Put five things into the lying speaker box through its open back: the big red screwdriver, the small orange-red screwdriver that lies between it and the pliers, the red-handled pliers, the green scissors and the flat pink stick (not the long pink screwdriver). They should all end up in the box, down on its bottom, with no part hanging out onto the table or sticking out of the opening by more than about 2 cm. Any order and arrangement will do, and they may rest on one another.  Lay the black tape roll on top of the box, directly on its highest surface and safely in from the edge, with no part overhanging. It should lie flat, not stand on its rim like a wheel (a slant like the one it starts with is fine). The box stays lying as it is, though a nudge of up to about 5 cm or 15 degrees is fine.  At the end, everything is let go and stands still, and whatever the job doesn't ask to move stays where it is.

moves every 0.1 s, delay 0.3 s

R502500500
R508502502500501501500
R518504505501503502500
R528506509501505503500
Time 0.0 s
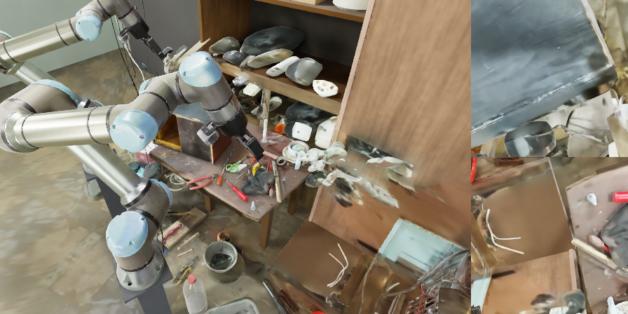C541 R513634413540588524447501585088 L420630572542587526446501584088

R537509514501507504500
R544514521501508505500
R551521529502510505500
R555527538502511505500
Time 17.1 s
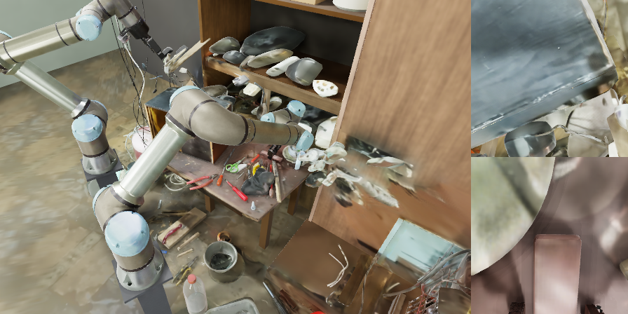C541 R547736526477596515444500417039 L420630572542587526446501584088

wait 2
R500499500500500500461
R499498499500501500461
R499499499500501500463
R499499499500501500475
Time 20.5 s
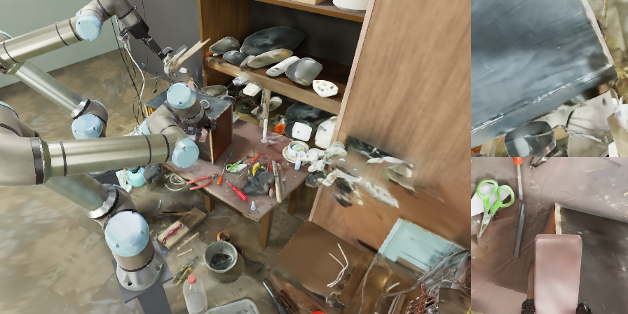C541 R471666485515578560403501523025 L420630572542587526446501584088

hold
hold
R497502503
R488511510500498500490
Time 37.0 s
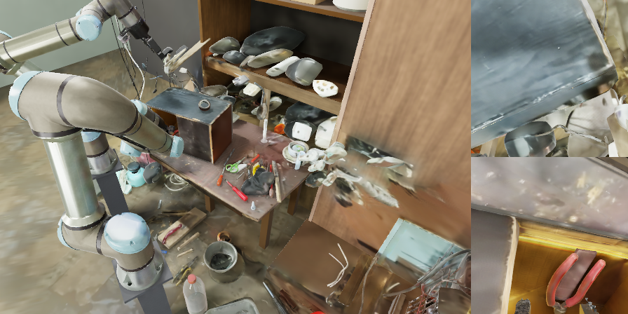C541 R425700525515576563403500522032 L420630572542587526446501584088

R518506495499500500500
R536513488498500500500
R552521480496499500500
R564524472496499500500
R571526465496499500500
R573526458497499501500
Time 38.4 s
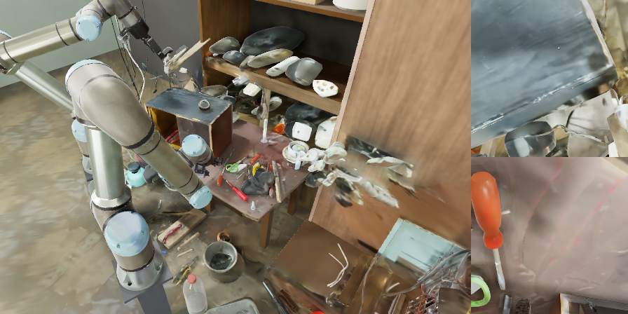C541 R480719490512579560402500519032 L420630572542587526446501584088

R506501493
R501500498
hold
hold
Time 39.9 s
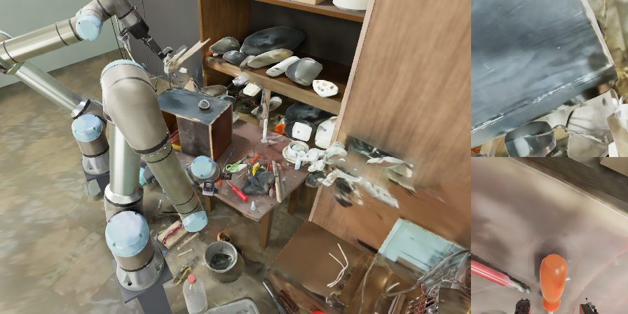C541 R485727480512577563402500519032 L420630572542587526446501584088

R499513500
R500509500
R500506500
R500505500500500500468
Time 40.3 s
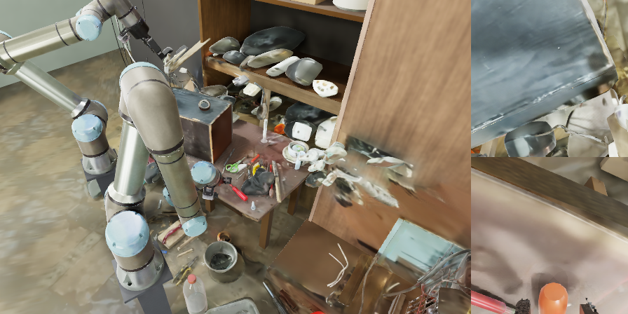C541 R485732480512577563402500519032 L420630572542587526446501584088

R500503500500500500468
R500501500500500500469
R500501500500500500482
R500501500500500500482
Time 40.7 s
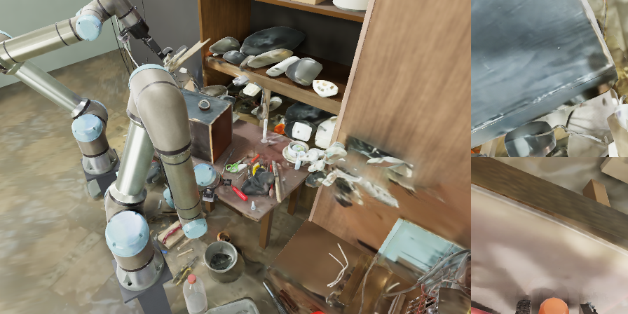C541 R485734480512576563402500519019 L420630572542587526446501584088

R500501500500500500482
R499489499
R498476499
R488461496
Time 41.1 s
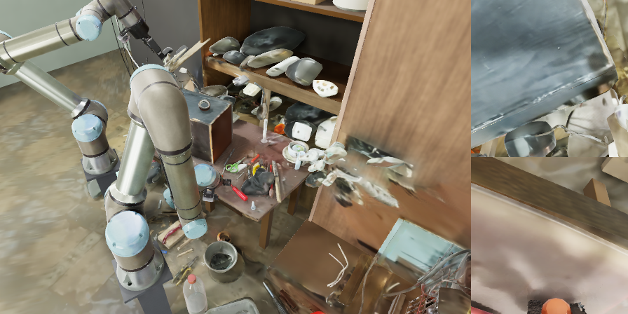C541 R485734480513576563402500519019 L420630572542587526446501584088

R477457493
R463460489
R458464488
R461473489
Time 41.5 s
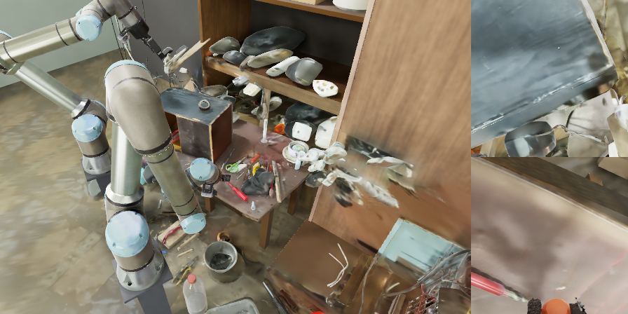C541 R481723479512576563402500519019 L420630572542587526446501584088

R468477491
R482488495
R492495498
hold
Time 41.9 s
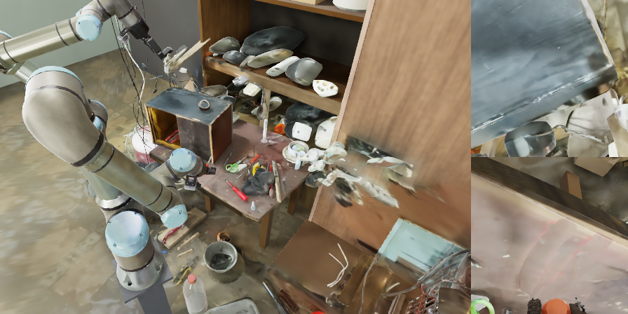C541 R468712475512576563402500519019 L420630572542587526446501584088

hold
hold
hold
R497499502
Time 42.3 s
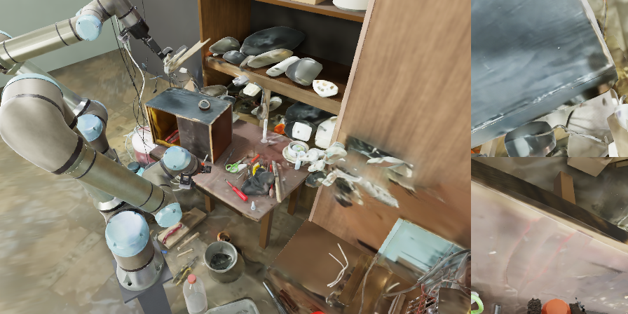C541 R466711474512576563402500519019 L420630572542587526446501584088

R490498508499498500490
R479496517499497500490
R469493527499495499490
R457491534499495499490
R448489539500494498490
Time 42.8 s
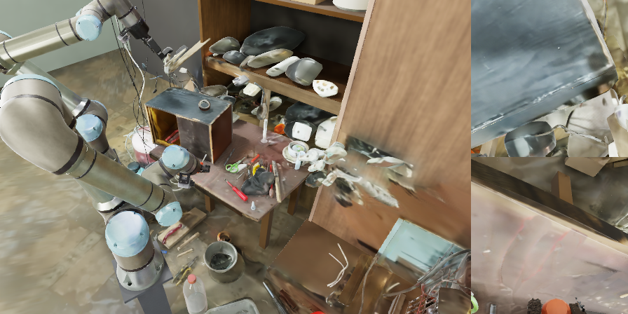C541 R463710477511577563402500518019 L420630572542587526446501584088

R438487540502494499490
R432486539504494499490
R428485536505495500490
R429486530505495500490
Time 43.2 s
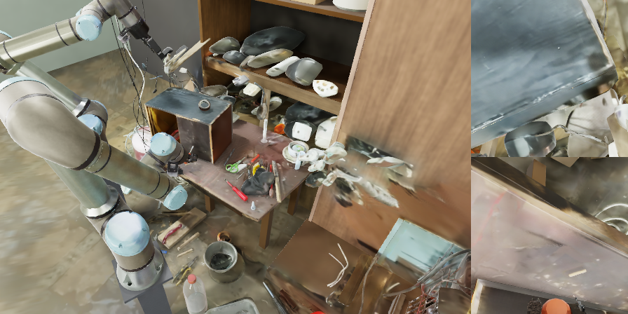C541 R445707490508577564401502511019 L420630572542587526446501584088

R435487523505496501490
R447489516504497502490
R466493510503498502490
R485496504
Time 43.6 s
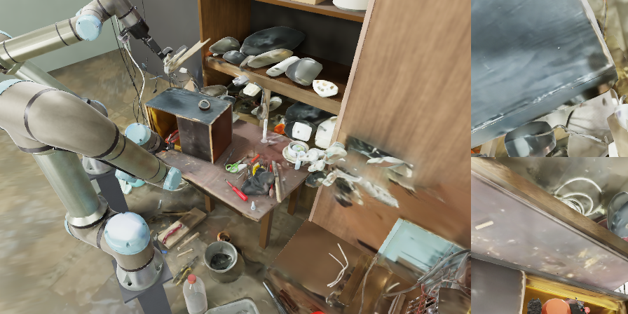C541 R420702502504573568400501504019 L420630572542587526446501584088

R497499501
hold
hold
hold
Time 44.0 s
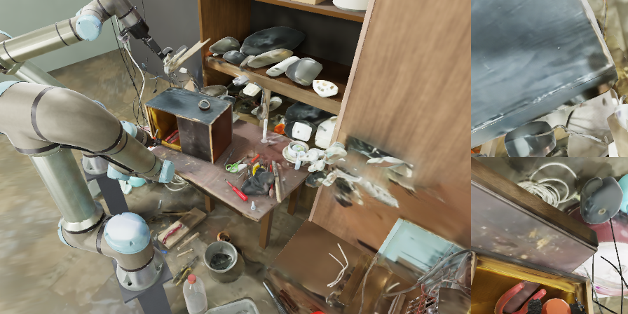C541 R412700504502571570400500503019 L420630572542587526446501584088

R502501504500502500490
R508505514498507501490
R516510528496514501490
R522517542495520502490
R525522550495525501490
R525527555496528501490
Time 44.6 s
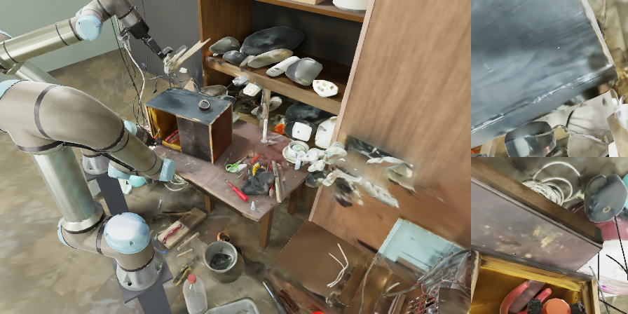C541 R414701509506572569401499510019 L420630572542587526446501584088

R521529556498530499490
R516531554501529498490
R510530549503527497490
R506528540504522497490
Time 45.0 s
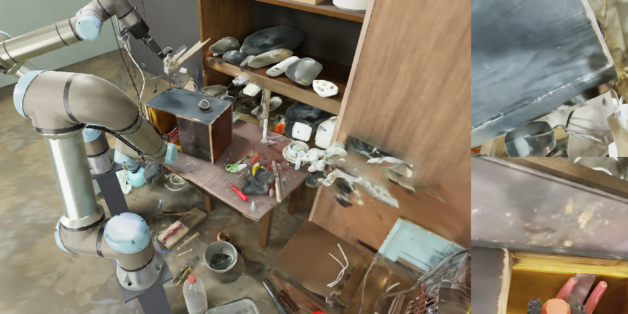C541 R423710527527576559410499543019 L420630572542587526446501584088

R502522530504517497490
R500515518502511497490
R500506508501505499490
R500502502
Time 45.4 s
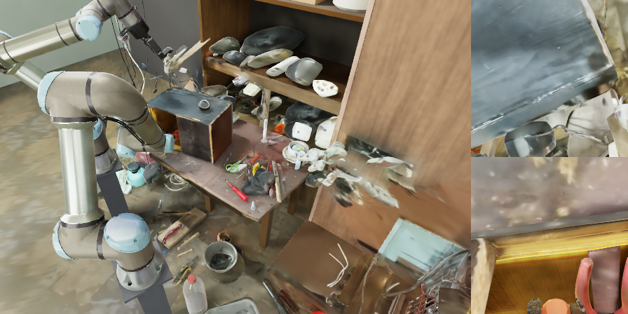C541 R426720543547572552426500567019 L420630572542587526446501584088

hold
hold
hold
R501505501
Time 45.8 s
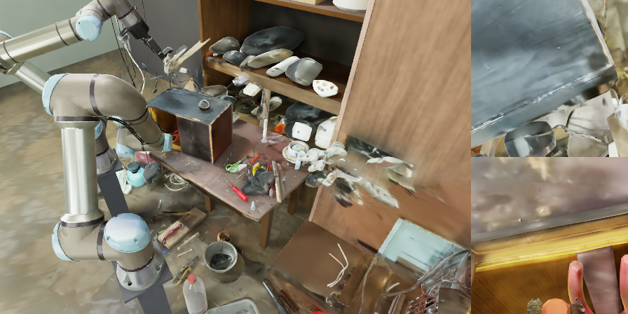C541 R426721545549571550429500570019 L420630572542587526446501584088

R502510502
R504514504
R505513505
R506512506
R507511507
R505507505500500500514
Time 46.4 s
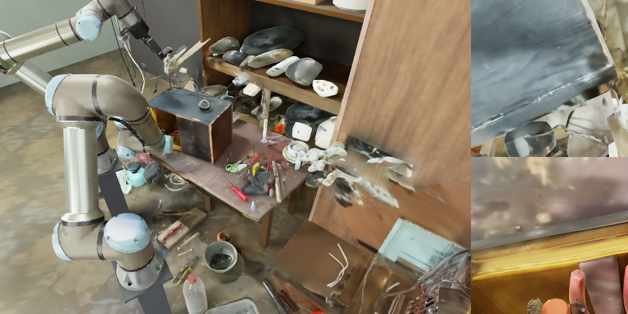C541 R427725546550571550429500570019 L420630572542587526446501584088

R502504502500500500512
R499502500500500500512
R500502500500500500505
R492493492
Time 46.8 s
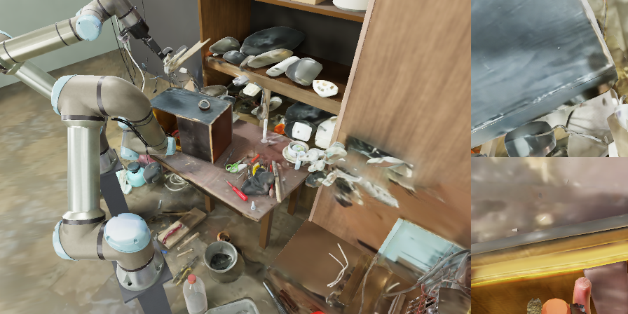C541 R429727548550571550429500570026 L420630572542587526446501584088

R485482485
R480469471499498500500
R481463464499495500500
R497462457498488500500
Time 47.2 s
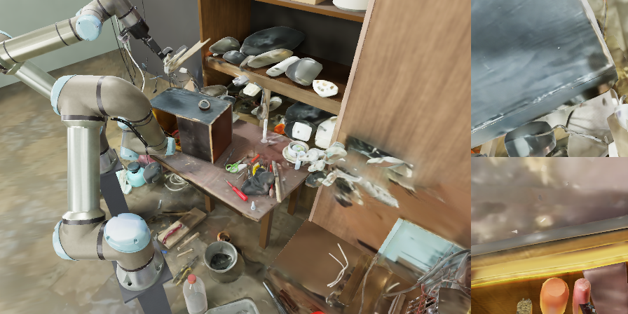C541 R427725545550571550429500570031 L420630572542587526446501584088

R513464457497483500500
R528464457496479500500
R528464458497479500500
R524469463497482500500
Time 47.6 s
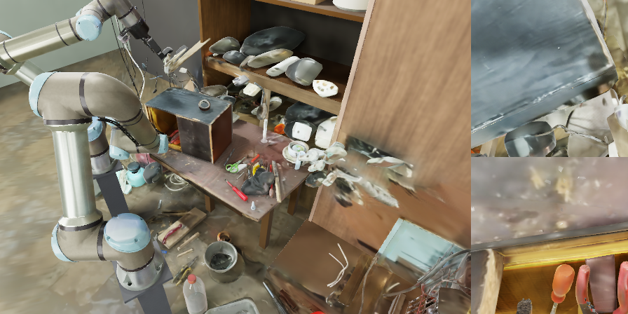C541 R425712532543572554421501561031 L420630572542587526446501584088

R520474469498485500500
R511485483498492500500
R505494492500496500500
hold
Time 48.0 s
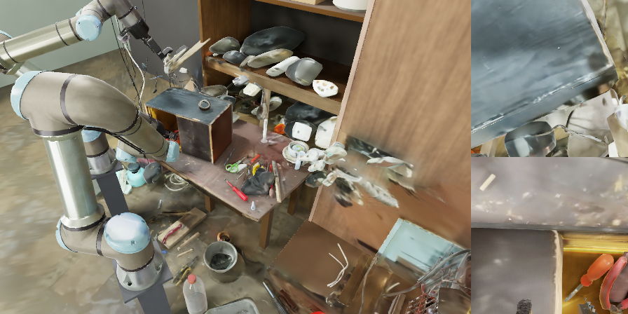C541 R433701518530574560409503541031 L420630572542587526446501584088

hold
hold
hold
R502502500
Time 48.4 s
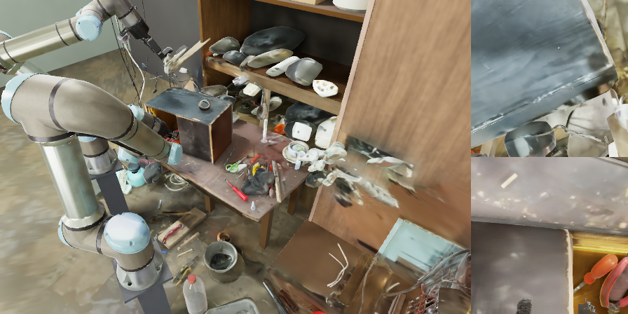C541 R435699516528574561408503538031 L420630572542587526446501584088

R505503499498499500500
R510506499495497499500
R515509498493495498500
R521510498492494497500
R526513495491493497500
R530516494489491497500
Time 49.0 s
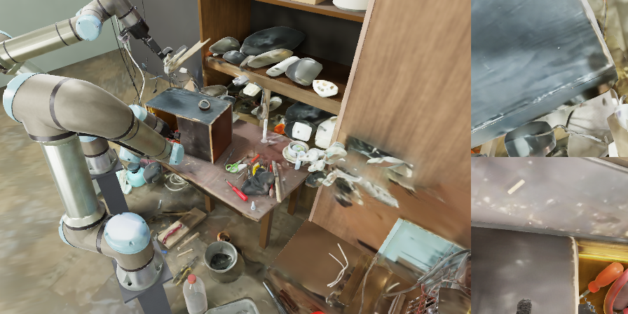C541 R437701515527577558406506535031 L420630572542587526446501584088

R533518492488489497500
R535518490487488498500
R537519486487487499500
R538519484488486500500
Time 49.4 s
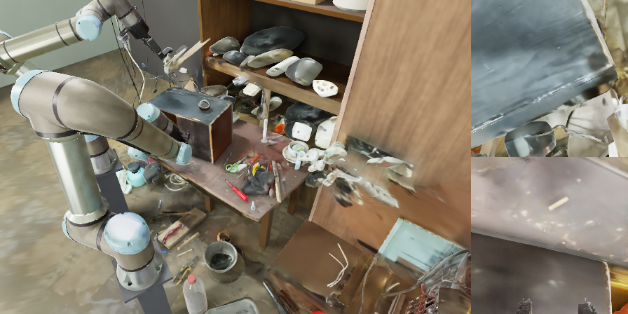C541 R447707513524583550404513523031 L420630572542587526446501584088

R539519482488484501500
R539518480489484502500
R539516477490483504500
R537515475492483505500
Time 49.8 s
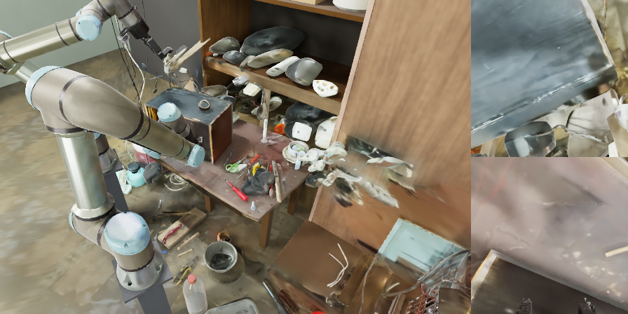C541 R461714507516590539401516504031 L420630572542587526446501584088

R536513474494483506500
R534511474496483506500
R533509473498484507500
R531506473500484507500
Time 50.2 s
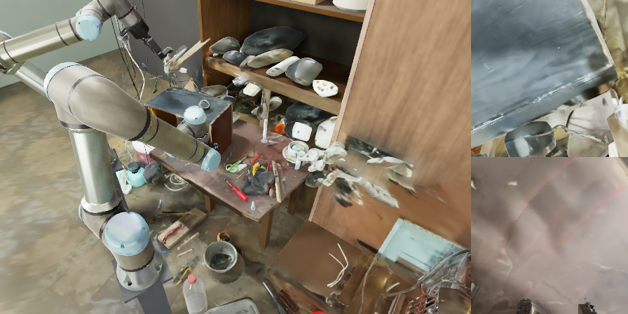C541 R474720498503595531402509481031 L420630572542587526446501584088

R529504473502485508500
R527502474504486507500
R525500475505487507500
R523499476506489506500
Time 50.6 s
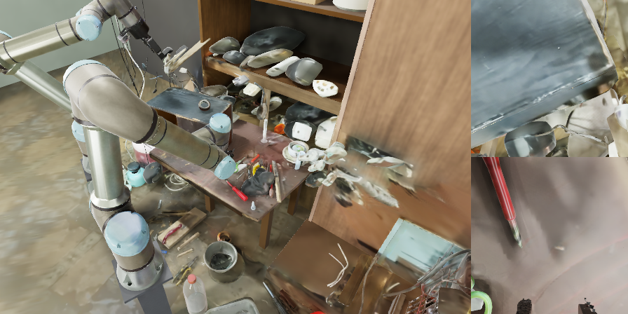C541 R485722488488595529407500462031 L420630572542587526446501584088

R522497478507490505500
R520497480508491504500
R518496482508492503500
R515495484507494503500
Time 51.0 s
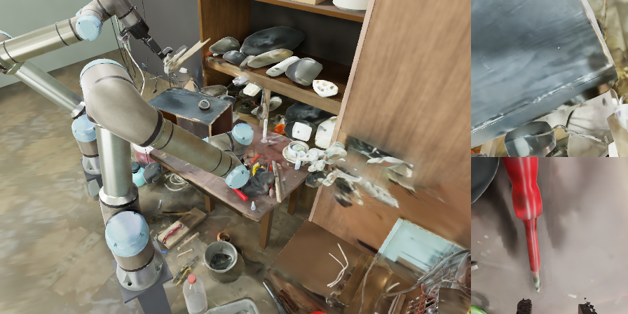C541 R493722479476591533414496449031 L420630572542587526446501584088

R513495487507495502500
R511496490506496502500
R508497492505497501500
R505498495
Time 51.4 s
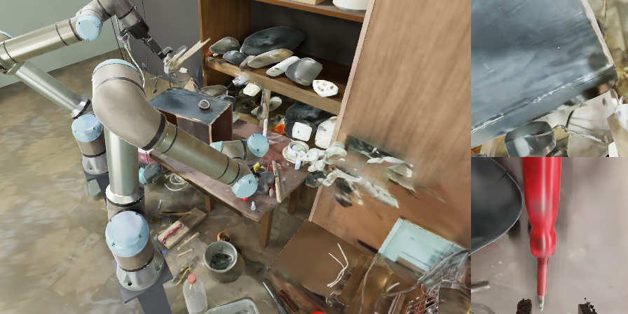C541 R498721473469587539419498441031 L420630572542587526446501584088

R502499498
hold
hold
hold
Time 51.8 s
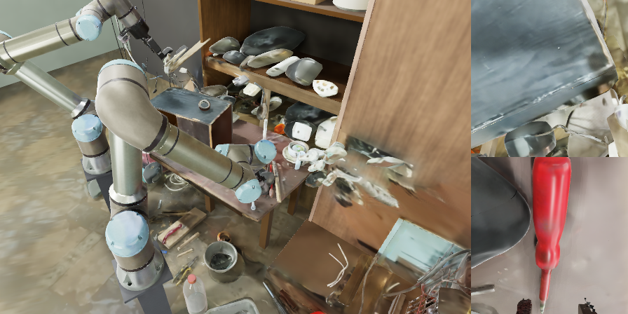C541 R500720470467585542421500439031 L420630572542587526446501584088

hold
R501504501
R501509501
R500515501
R499517501500501500500
R500518501
R500514501
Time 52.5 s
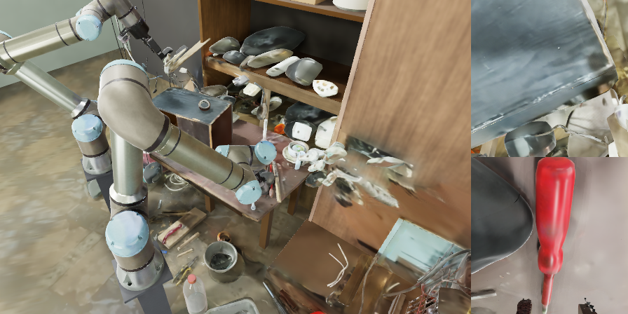C541 R501723471468585542421500439031 L420630572542587526446501584088

R500514501
R499515501500501500500
R499518501
R499514501
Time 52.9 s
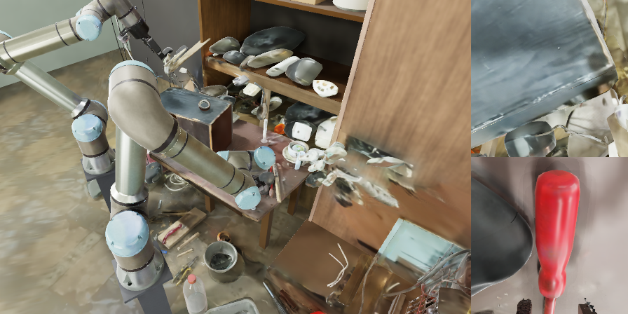C541 R501728471468585543420500440031 L420630572542587526446501584088

R500510501
R499507501500501501500
R499506500500501501470
R499504500500501501470
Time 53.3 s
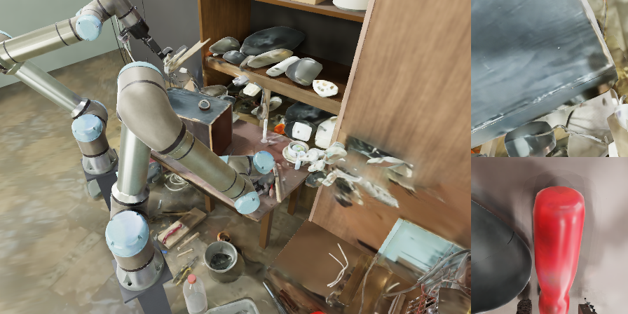C541 R501733471469585543419501441031 L420630572542587526446501584088

R500502500500500500471
R500501500500500500482
R500501500500500500482
R499501499499500500482
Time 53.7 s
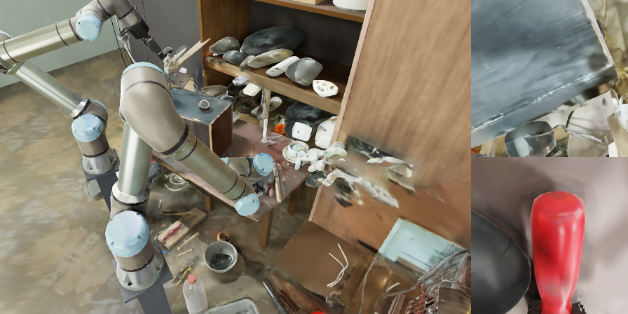C541 R501734471469585543419500441018 L420630572542587526446501584088

R501489496
R503476493
R493460498502506500490
R481454504503511500490
R465456512505517501490
R460461516505518500490
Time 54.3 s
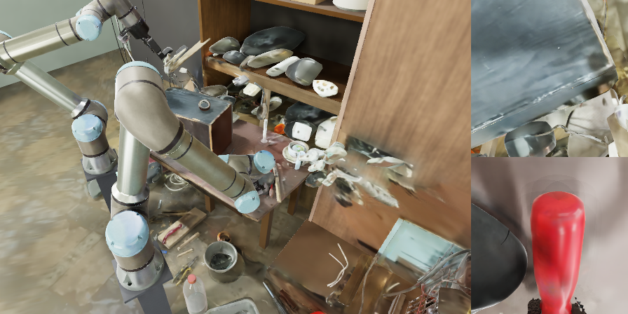C541 R501727470469585543418500442018 L420630572542587526446501584088

R454465519505520501490
R454465519505520500490
R454465519505520501490
R455466518506520500490
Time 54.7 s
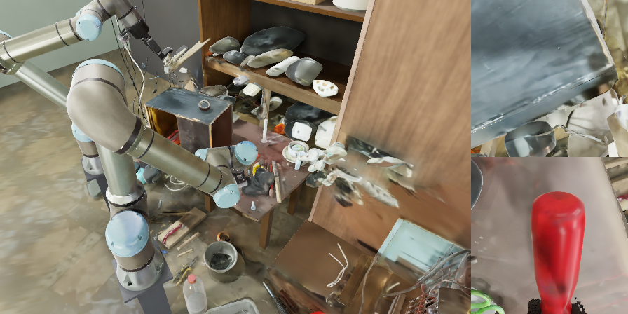C541 R487713475480582554407502462018 L420630572542587526446501584088

R455465519505519501490
R454465518505519501490
R454465518505519501490
R454466517505520501490
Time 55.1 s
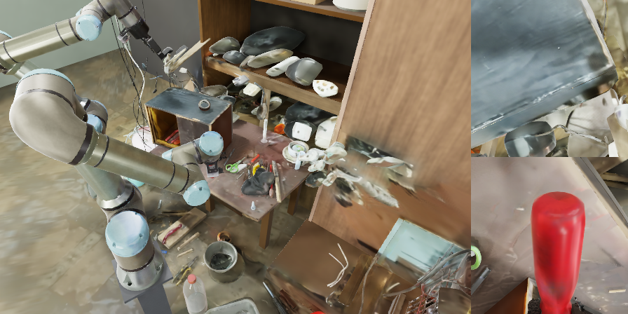C541 R471701482494578563401503487018 L420630572542587526446501584088

R461471515505517500490
R467475513504514500490
R482486507502508500490
R492493504501504500490
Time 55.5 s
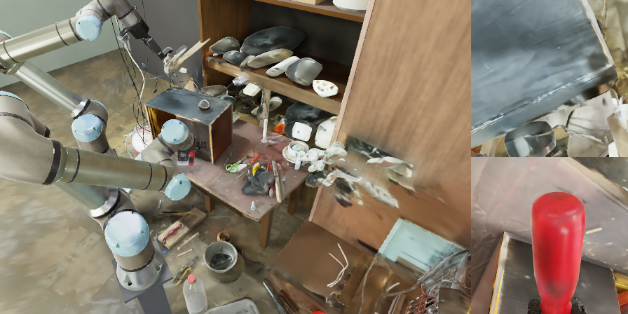C541 R455689488508574567401501511018 L420630572542587526446501584088

R501498501
hold
hold
hold
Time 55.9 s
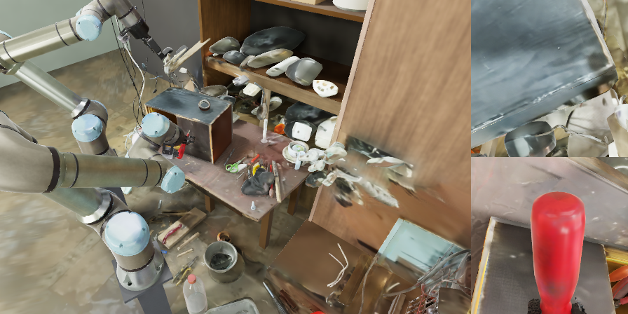C541 R451685490513572568402501518018 L420630572542587526446501584088

R497502503
R490507511499501501490
R479515522498503501490
R468521532498504500490
R456526538500505499490
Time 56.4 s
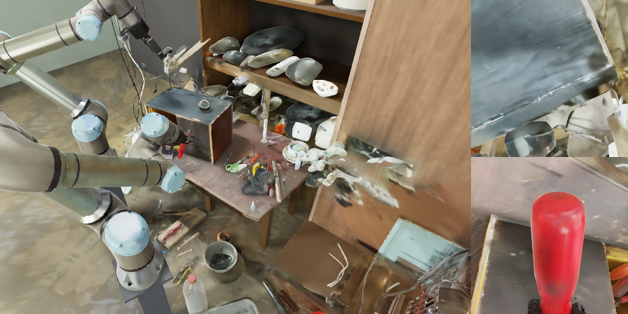C541 R450686491513573567402501518018 L420630572542587526446501584088

R448528538502506500490
R444527533503506500490
R450523524504505500490
R465515515503503500490
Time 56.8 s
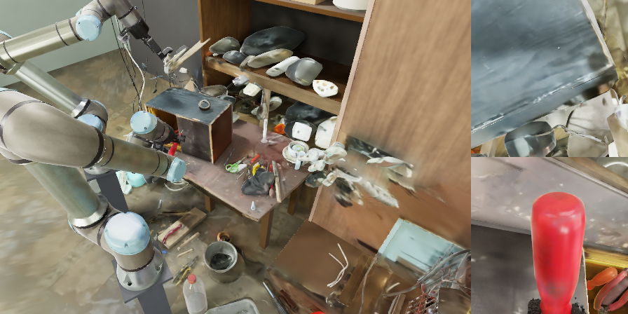C541 R436695504517573566403501524018 L420630572542587526446501584088

R484507506
R496501502
hold
hold
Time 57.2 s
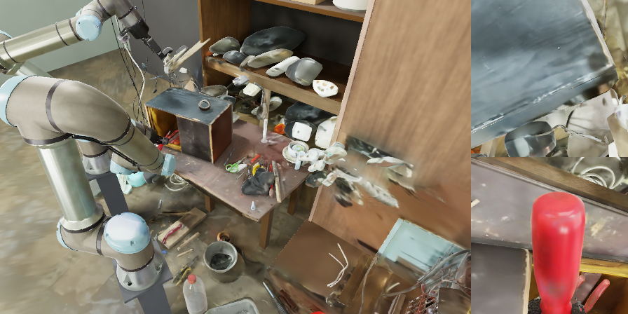C541 R422702510520571567404500529018 L420630572542587526446501584088

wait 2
R499501511502501503490
R494506536505504509490
R486514569508508517490
R479527590510510524490
R474537593510511526490
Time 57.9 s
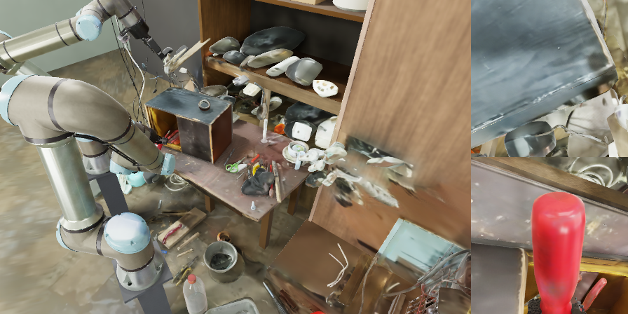C541 R422702514519570569405496530018 L420630572542587526446501584088

R475541579508509524490
R481532553505506517490
R491517524502502508490
R497504506
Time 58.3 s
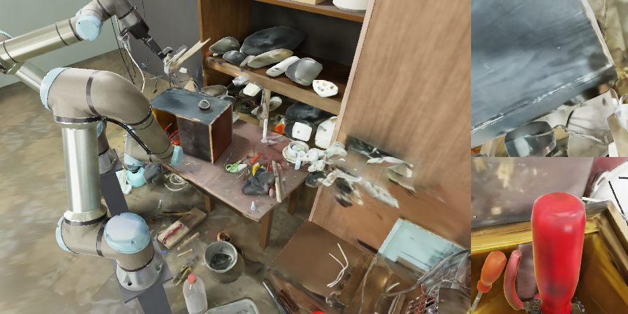C541 R414713546508565575415465540018 L420630572542587526446501584088

hold
hold
hold
hold
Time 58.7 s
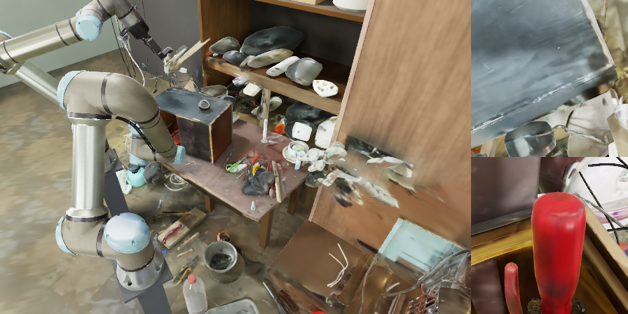C541 R412718552505564576419458541018 L420630572542587526446501584088

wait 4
R502502504
R504504508
R506506512
R507507512
R507506512
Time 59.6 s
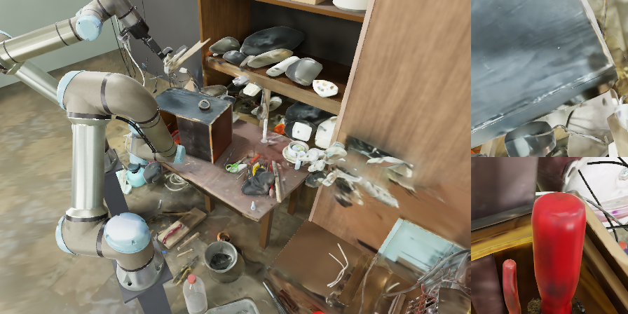C541 R412717553505564577419458540018 L420630572542587526446501584088

R507506512
R507505512
R506505512
R506504512
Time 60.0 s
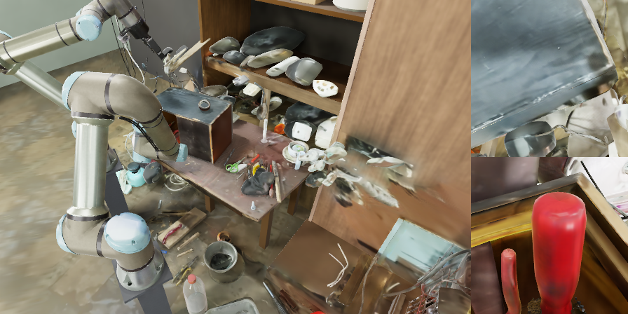C541 R414719558505564577419458540018 L420630572542587526446501584088

R506505512
R507505512
R507506511
R507507511
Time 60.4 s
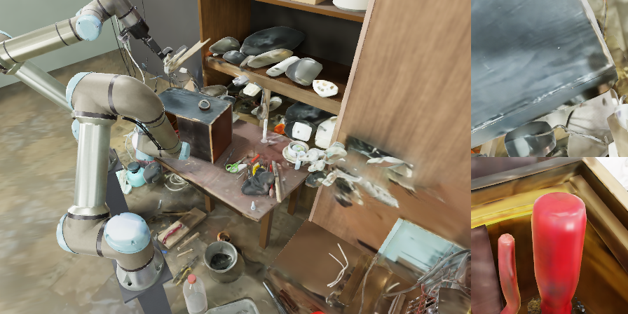C541 R417720562505564577419458540018 L420630572542587526446501584088

R507508511
R506510510
R505510509
R503509505500500501516
